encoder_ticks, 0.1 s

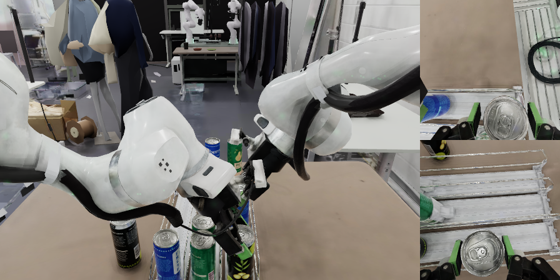R joints 52 -3 -25 -132 46 138 -92, 470 -83 127, 2 57 -82, 100 -5 0, 53. L joints -59 -4 5 -136 -40 152 72, 311 -82 125, -2 -53 -85, -100 4 -1, 64. Camera -140 -21 567, 90 1 -43, 1 -100 -1
2638,2014,1769,548,2567,3620,1003,53,1373,2000,2104,499,1592,3777,2863,64

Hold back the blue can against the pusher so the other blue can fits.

2638,2014,1769,548,2567,3620,1002,13,1382,1970,2105,502,1621,3745,2836,70
